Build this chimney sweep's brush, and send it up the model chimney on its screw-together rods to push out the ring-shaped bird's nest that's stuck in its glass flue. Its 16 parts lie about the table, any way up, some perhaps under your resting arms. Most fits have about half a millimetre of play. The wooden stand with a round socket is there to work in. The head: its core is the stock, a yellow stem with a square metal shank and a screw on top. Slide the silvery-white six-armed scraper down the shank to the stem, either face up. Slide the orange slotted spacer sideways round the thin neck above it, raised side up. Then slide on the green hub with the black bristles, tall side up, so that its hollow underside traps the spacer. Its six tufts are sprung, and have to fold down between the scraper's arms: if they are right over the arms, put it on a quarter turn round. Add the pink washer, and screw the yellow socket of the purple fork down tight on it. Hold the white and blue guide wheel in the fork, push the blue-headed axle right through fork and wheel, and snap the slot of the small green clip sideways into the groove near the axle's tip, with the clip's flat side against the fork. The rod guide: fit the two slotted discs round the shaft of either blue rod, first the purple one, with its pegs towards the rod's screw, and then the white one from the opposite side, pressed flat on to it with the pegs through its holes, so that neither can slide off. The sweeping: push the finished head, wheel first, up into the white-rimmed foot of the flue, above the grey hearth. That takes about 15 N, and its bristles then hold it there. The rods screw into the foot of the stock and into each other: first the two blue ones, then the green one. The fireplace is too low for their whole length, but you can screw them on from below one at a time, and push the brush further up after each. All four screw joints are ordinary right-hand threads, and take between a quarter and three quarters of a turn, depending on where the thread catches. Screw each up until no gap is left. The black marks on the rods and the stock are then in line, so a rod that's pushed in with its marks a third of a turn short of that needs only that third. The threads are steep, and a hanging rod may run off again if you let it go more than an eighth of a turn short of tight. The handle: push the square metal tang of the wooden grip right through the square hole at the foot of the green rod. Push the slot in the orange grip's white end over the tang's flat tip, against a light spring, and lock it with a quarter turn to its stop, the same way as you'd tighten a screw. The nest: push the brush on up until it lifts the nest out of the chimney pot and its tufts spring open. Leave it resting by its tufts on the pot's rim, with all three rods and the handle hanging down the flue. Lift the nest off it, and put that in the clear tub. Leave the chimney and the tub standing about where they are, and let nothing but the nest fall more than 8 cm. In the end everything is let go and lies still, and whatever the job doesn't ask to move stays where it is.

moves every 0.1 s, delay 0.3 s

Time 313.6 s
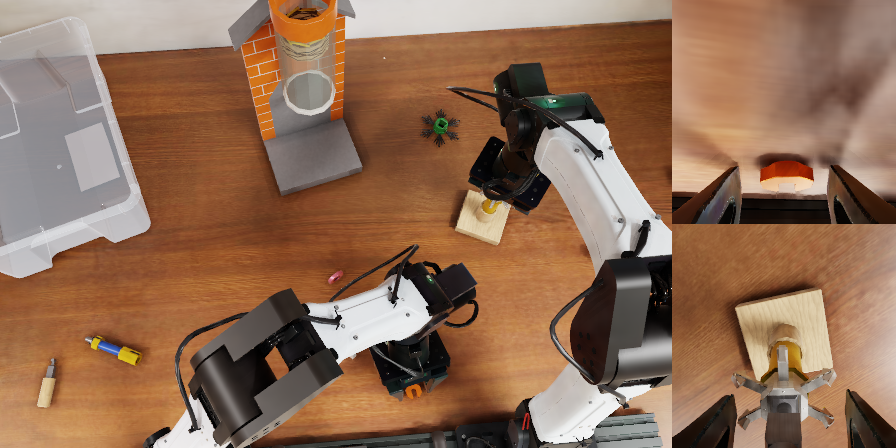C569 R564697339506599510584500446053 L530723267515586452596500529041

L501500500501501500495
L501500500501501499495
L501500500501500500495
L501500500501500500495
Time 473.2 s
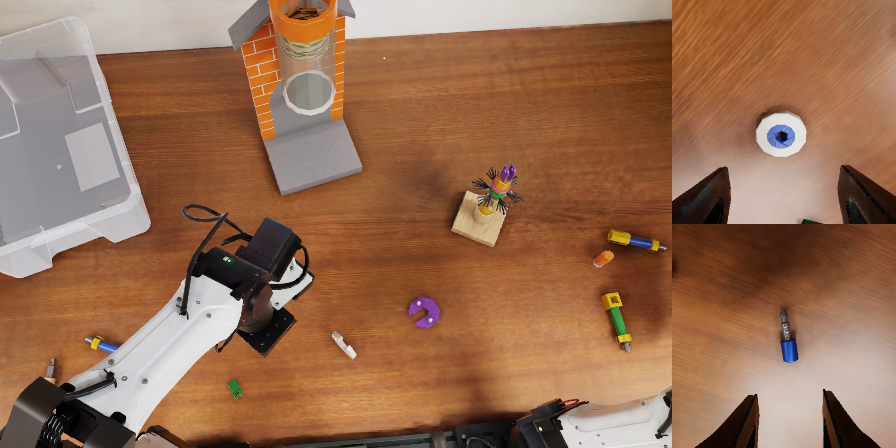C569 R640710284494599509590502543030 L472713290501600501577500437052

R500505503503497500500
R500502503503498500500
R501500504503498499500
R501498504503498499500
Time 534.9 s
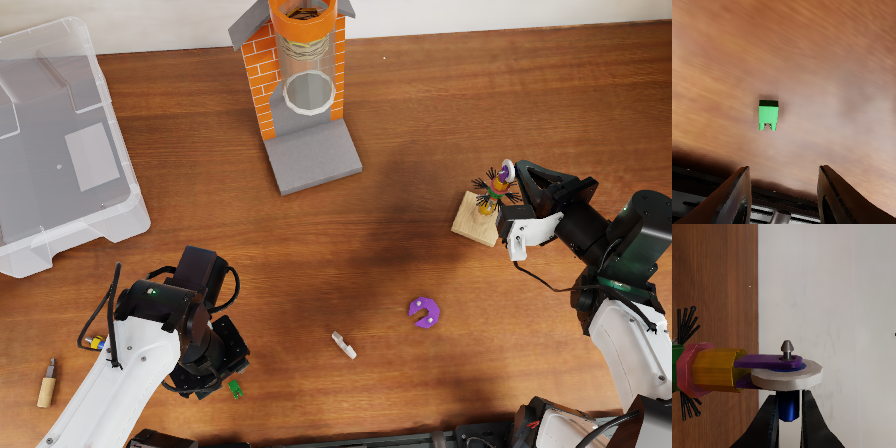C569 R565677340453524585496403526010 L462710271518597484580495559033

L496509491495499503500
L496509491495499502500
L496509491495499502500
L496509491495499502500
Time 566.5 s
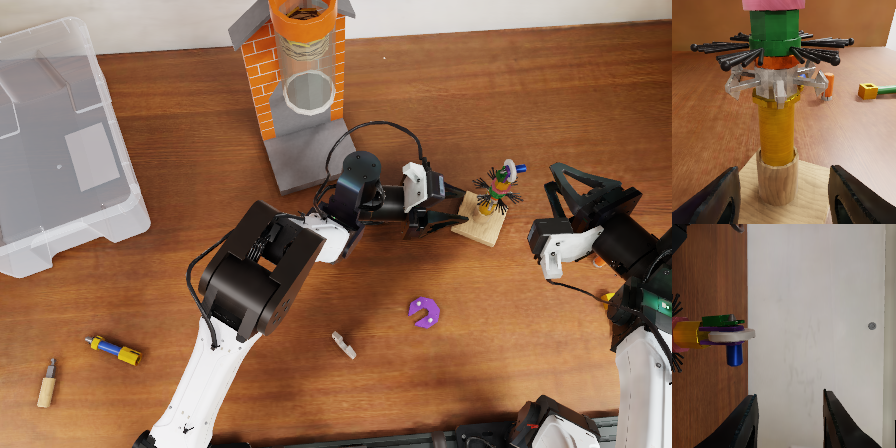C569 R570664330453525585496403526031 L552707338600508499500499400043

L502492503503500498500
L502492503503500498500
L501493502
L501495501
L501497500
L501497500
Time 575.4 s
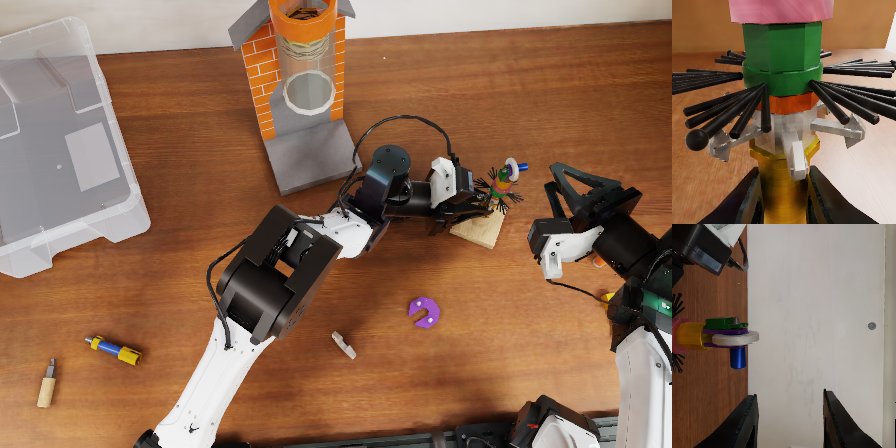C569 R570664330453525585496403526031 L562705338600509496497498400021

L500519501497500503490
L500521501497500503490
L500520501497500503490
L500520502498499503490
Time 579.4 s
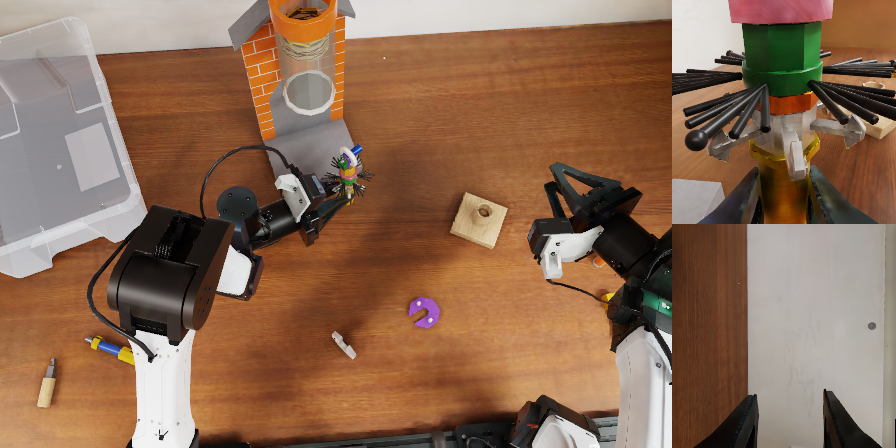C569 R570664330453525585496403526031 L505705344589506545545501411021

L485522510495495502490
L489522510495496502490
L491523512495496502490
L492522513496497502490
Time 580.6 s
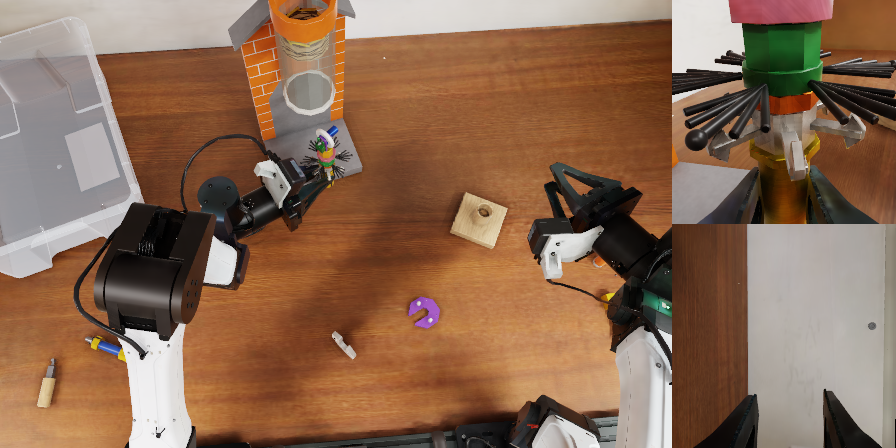C569 R570664330453525585496403526031 L497703351585504552552503415021

L496531504493498502490
L496530504494498502490
L495530504494498502490
L495530504494498502490
L496530504494498502490
L496530504494498502490
L495530504494498502490
L496530504494498502490
L500500500500500500490
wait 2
L499507500
L499512500
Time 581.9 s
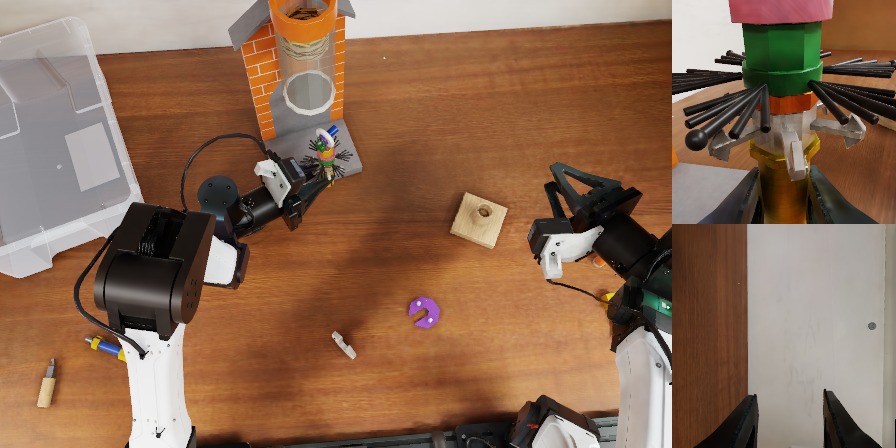C569 R570664330453525585496403526031 L497702351585503552552503414021

L499512500
L499512500
L498518501496499501490
L498523502495499501490
L497526503494499501490
L497528503494498501490
L497526504494498501490
L496524505495498501490
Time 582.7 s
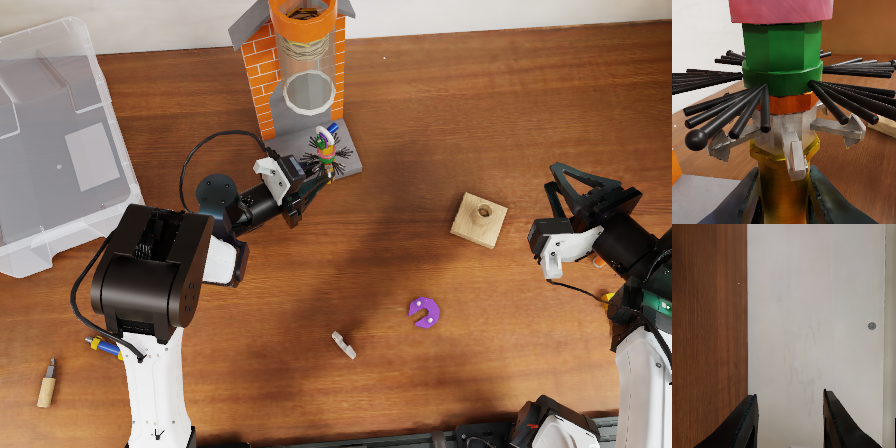C569 R570664330453525585496403526031 L497701351586503552551504414021

L496524505495498500490
L496525506495498500490
L496522506495498500490
L496517507496498501490
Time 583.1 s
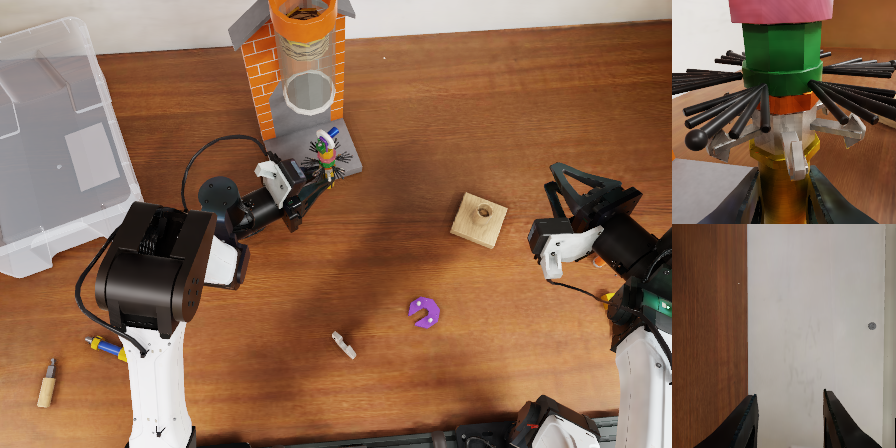C569 R570664330453525585496403526031 L497704351586505551551502414021

L496514507497498501490
L496513507498498501490
L496513506498498501490
L496513506498498501490
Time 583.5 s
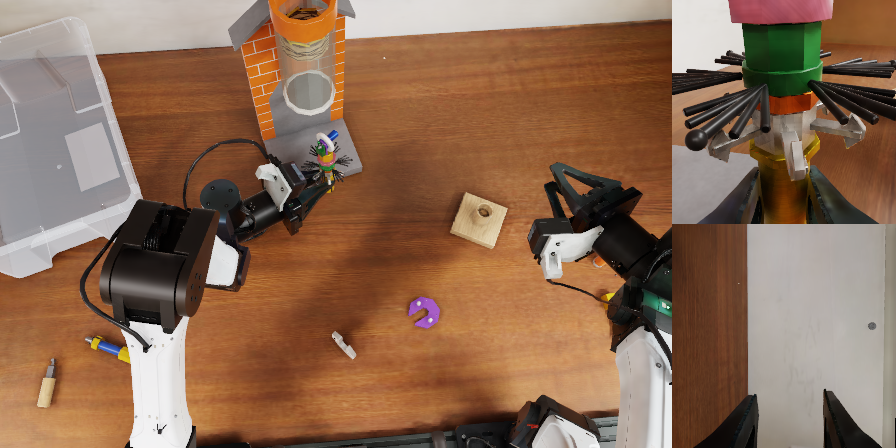C569 R570664330453525585496403526031 L497707351586506551551500414021

L496513506498498501490
L496513506498498501490
L496513506498498501490
L496512505498498501490
L498509503
L499505502
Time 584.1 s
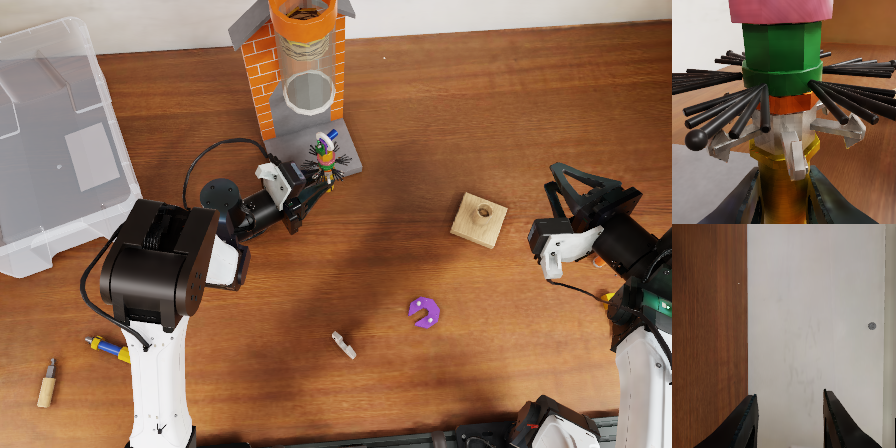C569 R570664330453525585496403526031 L497707351585506552552500414021

L499502502
hold
hold
hold
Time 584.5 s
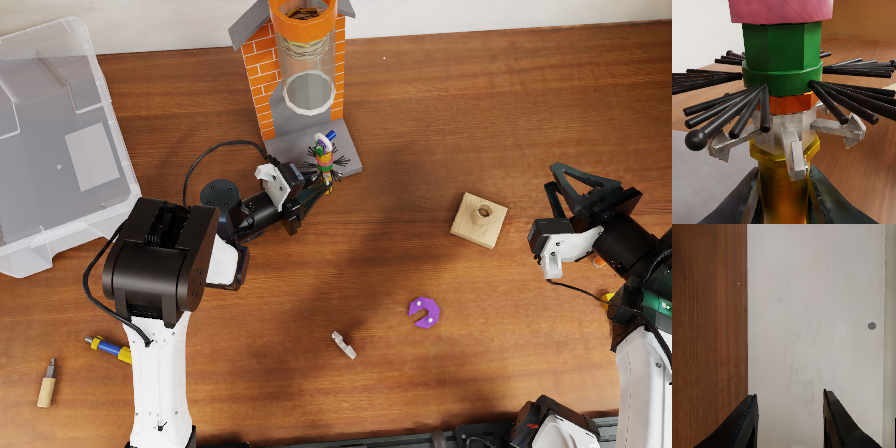C569 R570664330453525585496403526031 L496710352585507552552498415021

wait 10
L501497500
L501491500502501499490
L501487501503501499490
L501487501503501499490
L501487501503500499490
L501488501503500499490
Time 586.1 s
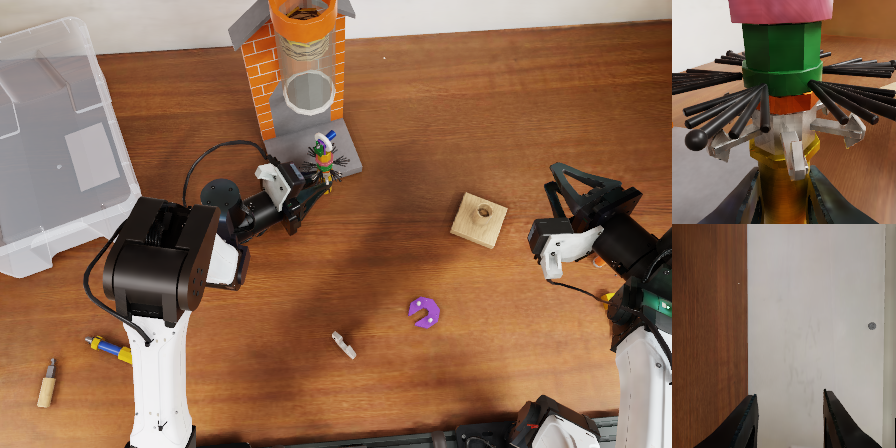C569 R570664330453525585496403526031 L496710352585508552553498415021

L501488501503500499490
L501488500503500499490
L501488500
L501488500503501499490
L501488500503501499490
L501488500503500499490
L501488501
L501488500
L501488500503501499490
L501488500503501499490
L501488500503501499490
L501484501504500499490
L501479502505500499490
L501480502505500499490
L501480501505500499490
L501480501505500498490
L501480501505500498490
L501483500504501499490
L501488500502501499490
L501490500
L501490500
L501490500
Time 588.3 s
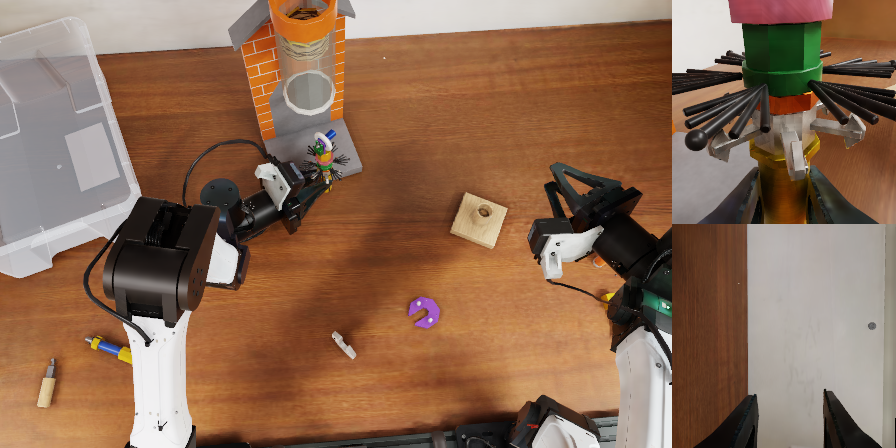C569 R570664330453525585496403526031 L496710352585507553553499415021

L501490500
L501490500
L501490500
L501490500
L501491500
L501491500
L501492500
L501492500
L501492500
L501492500
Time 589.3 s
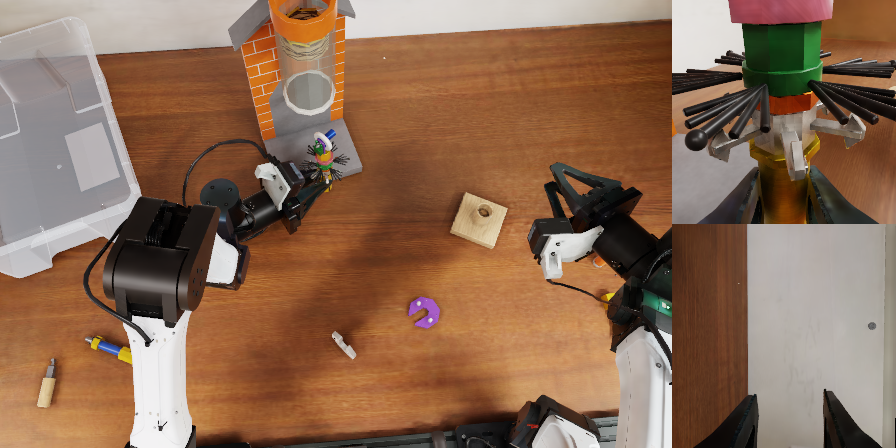C569 R570664330453525585496403526031 L496709352585506553553499415021

L501492500
L501492500
L501494500
L500497500
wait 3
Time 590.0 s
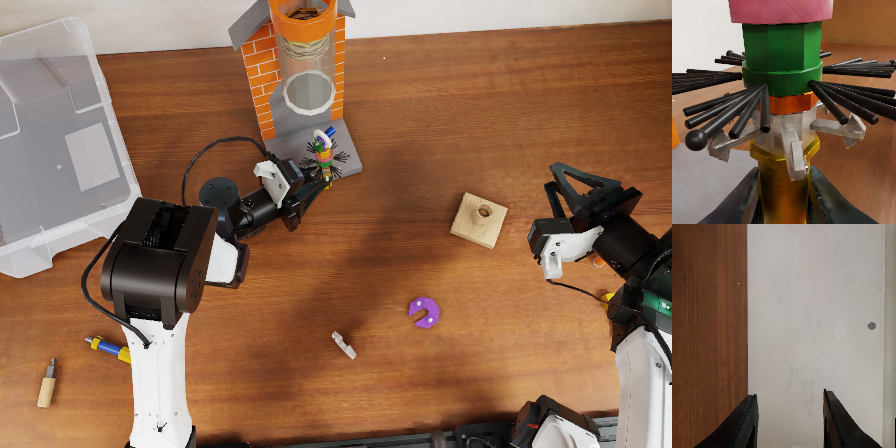C569 R570664330453525585496403526031 L496707353585505553553500415021

L498500506
L496500512
L495500518
L493502518
L494506517
L495511515497502501490
L496511512
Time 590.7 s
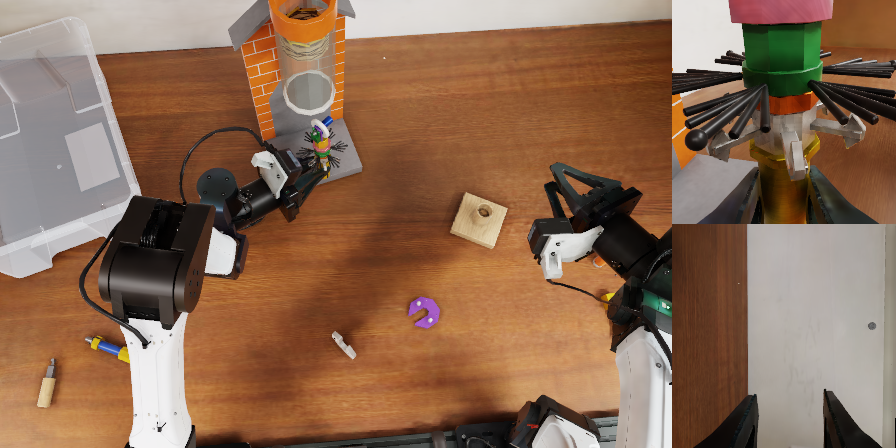C569 R570664330453525585496403526031 L495705357584504554554502416021

L494509514
L495511512
L498514509497501500490
L498519506495501500490
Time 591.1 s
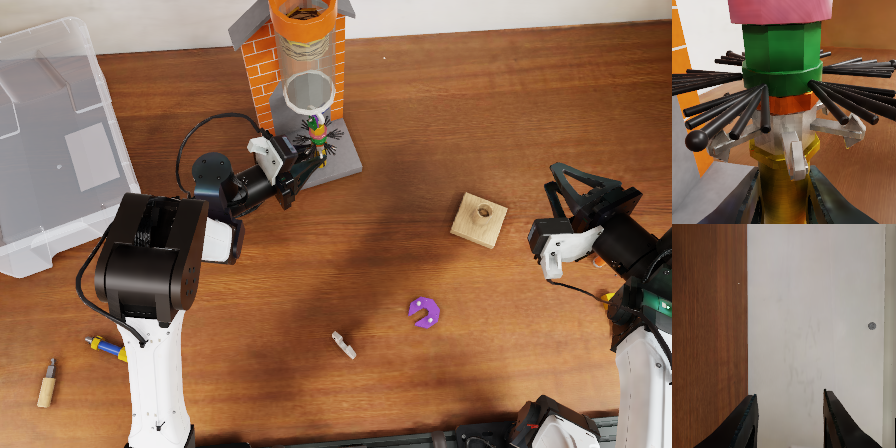C569 R570664330453525585496403526031 L493703361585504553553502415021

L497522506494501501490
L496524507494501501490
L497524505494501501490
L498525502495502501490
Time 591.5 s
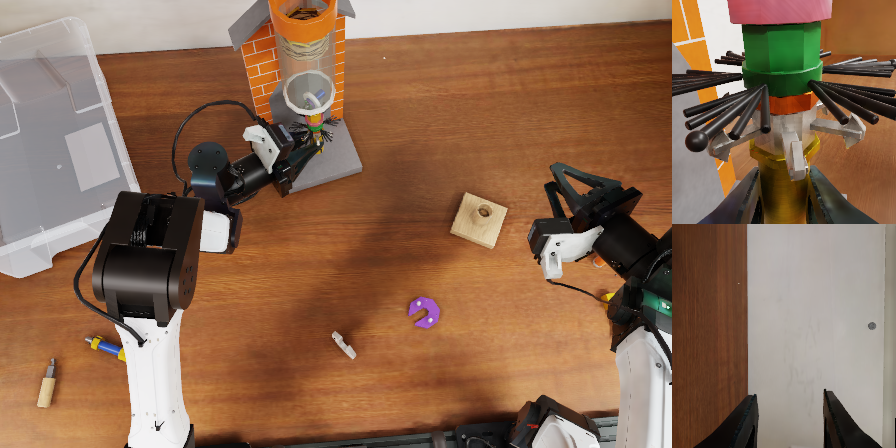C569 R570664330453525585496403526031 L493700365584502554553504416021

L499525499495502501490
L500526498495502501490
L500525498495501501490
L500525499495501501490
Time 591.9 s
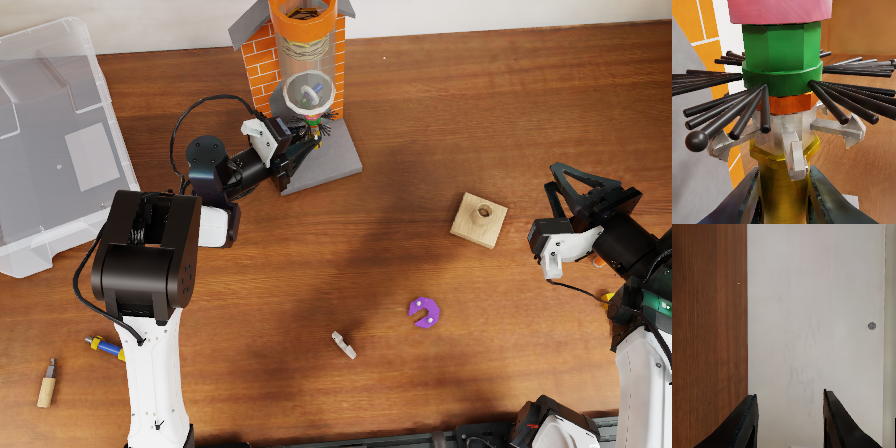C569 R570664330453525585496403526031 L492700367584502554554504416021

L499525499494501501490
L499525499495501501490
L500525499495501501490
L499525499495501501490
L499525499495501501490
L500525499495501501490
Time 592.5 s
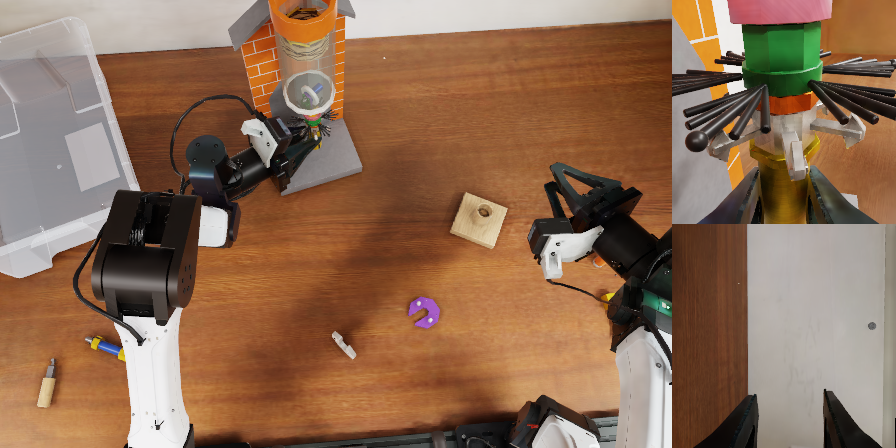C569 R570664330453525585496403526031 L492700367584503554553503416021

L500525499495501501490
L499525499495501501490
L500500500500500500490
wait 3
L500496500
L499491500498501500490
L499485499
L499480499499501500490
L498479498499501501490
L498482498
L498483498499502501490
L498485498
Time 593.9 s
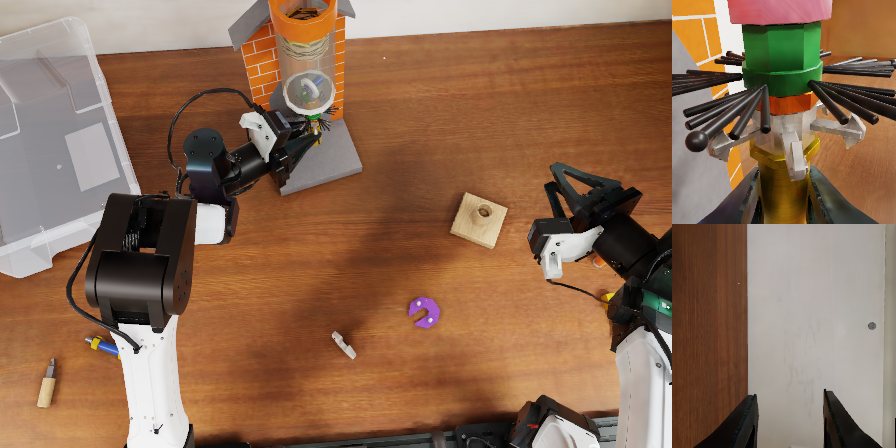C569 R570664330453525585496403526031 L492696367584504553553501415021

L498490498
L499493499
L500497499
L500498499
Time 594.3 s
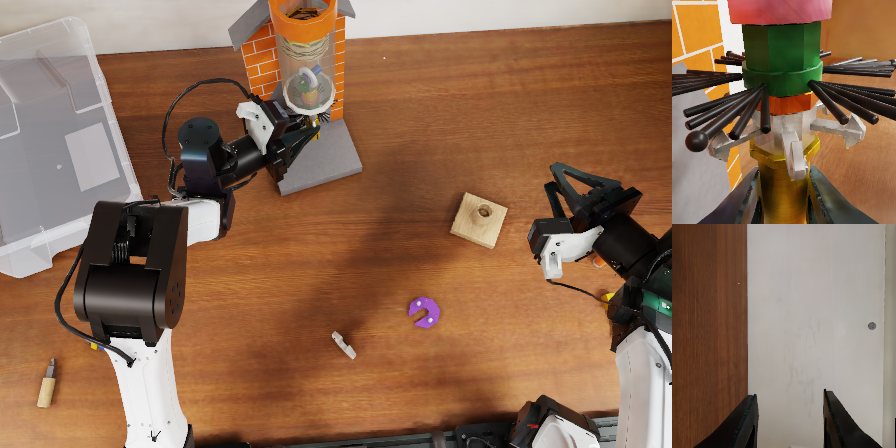C569 R570664330453525585496403526031 L491691367584506553553499415021

L500498499
L500498499
L500498499
L500498499
L499497500
L499497500
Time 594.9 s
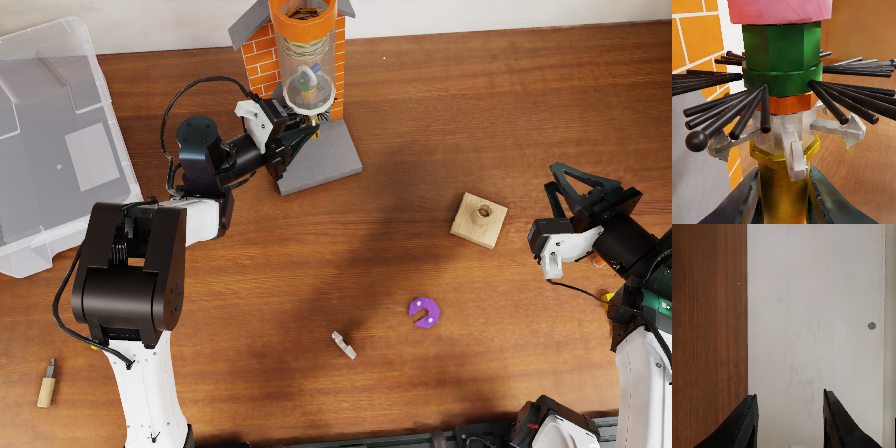C569 R570664330453525585496403526031 L491690367585506553553499415021

L500497501
L500497501
L500497501
L501491500
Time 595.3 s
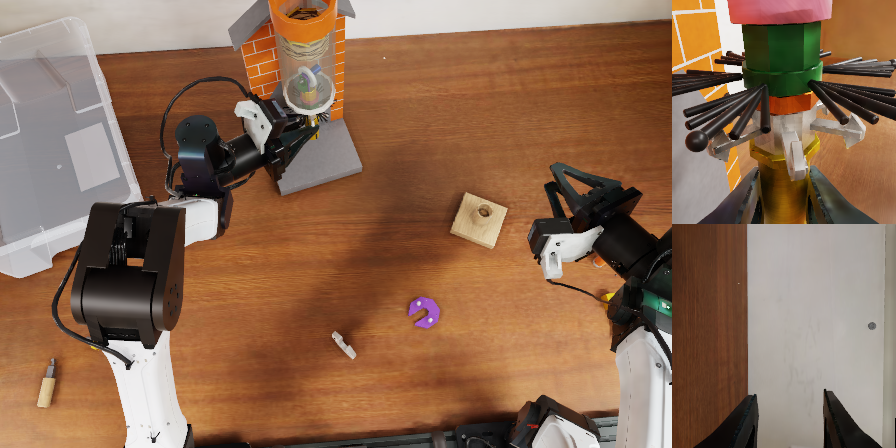C569 R570664330453525585496403526031 L491690367585506552552499415021

L501485500
L501482500
L501483500
L501486501
L501489501
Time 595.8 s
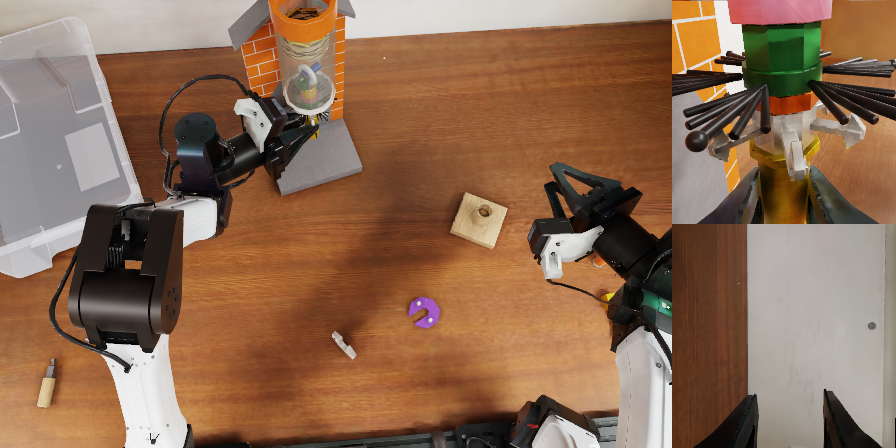C569 R570664330453525585496403526031 L491688366585506552552499415021

L501488501
L501487501
L501484501
L501481501503500500490
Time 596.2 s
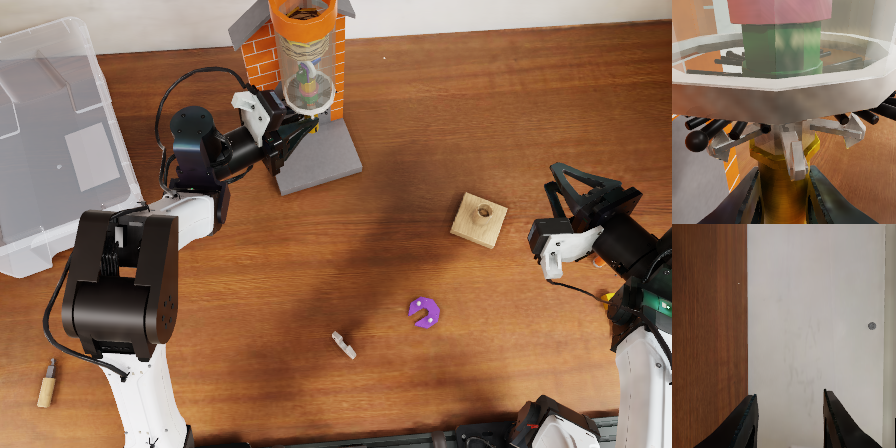C569 R570664330453525585496403526031 L491684366585506552552499415021

L501478502504500500490
L501475502505500500490
L501472503506500500490
L501470503507500499490
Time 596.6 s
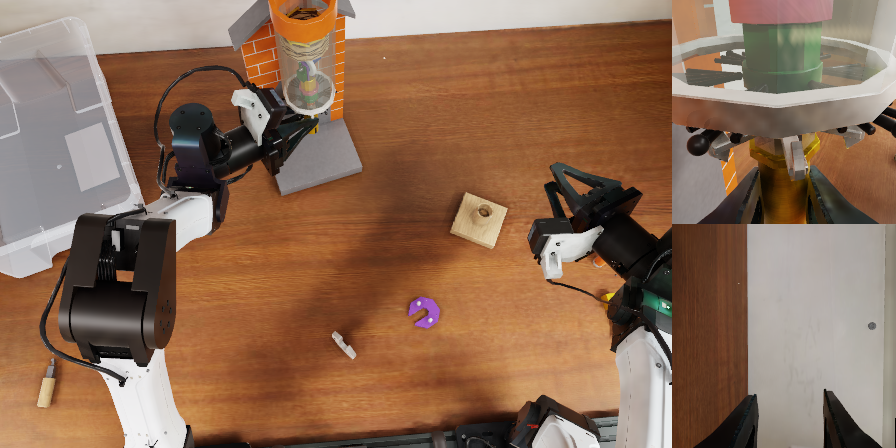C569 R570664330453525585496403526031 L491684366585508552552496415021

L501467503508500499490
L501464503508500499490
L501470502506500499490
L501477501504500500490
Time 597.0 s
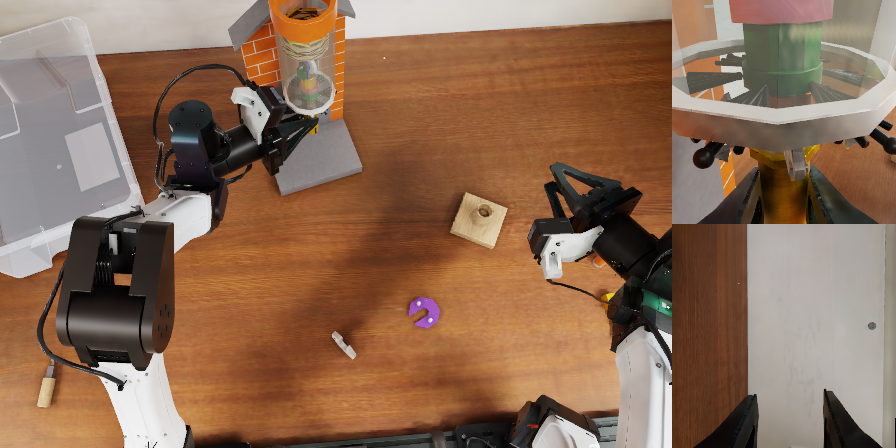C569 R570664330453525585496403526031 L491683365585510551552495415021

L501483501505500500490
L501487502506500499490
L501490502507500499490
L501491502506500499490
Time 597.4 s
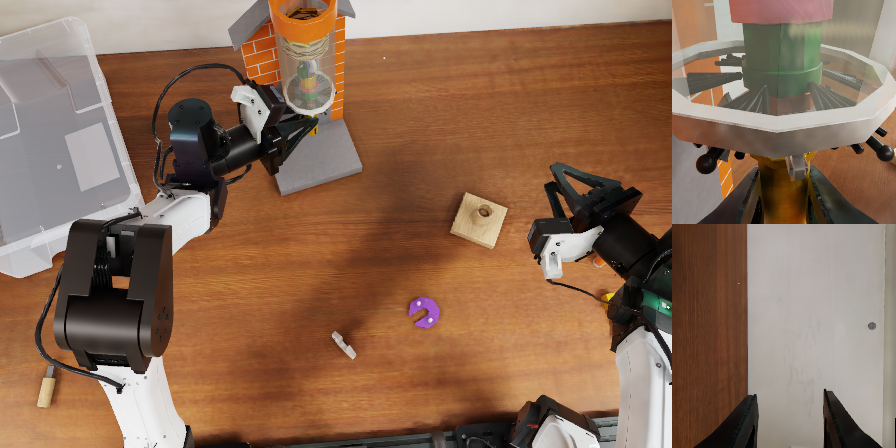C569 R570664330453525585496403526031 L491683365585511551552492415021

L501494501504501499490
L501495500503501499490
L501488502505501499490
L501481504507501499490
